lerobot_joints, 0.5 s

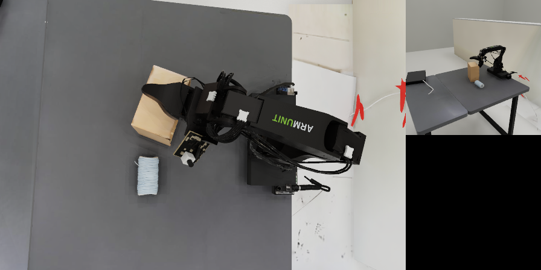R joints 17 -17 26 52 -89, 131 -38 93, 48 -13 -87, 84 -23 50, 62. Camera 140 31 416, -14 -11 -98, -99 -3 15
{"j1.pos": 16.5, "j2.pos": -16.9, "j3.pos": 25.9, "j4.pos": 51.9, "j5.pos": -88.8, "grip.pos": 81}

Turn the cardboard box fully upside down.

{"j1.pos": 16.5, "j2.pos": 14.6, "j3.pos": -18.1, "j4.pos": 98.5, "j5.pos": -89.6, "grip.pos": 88}
